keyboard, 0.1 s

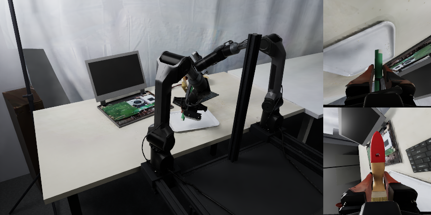R 125 466 1223, -83 56 -1, 55 81 22, 25. L 117 579 1029, -24 81 54, -95 -30 3, 18. Camera 665, 0 48 88, 100 0 0

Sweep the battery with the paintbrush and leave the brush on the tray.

R> a1 f7 s8 x25 L> x18
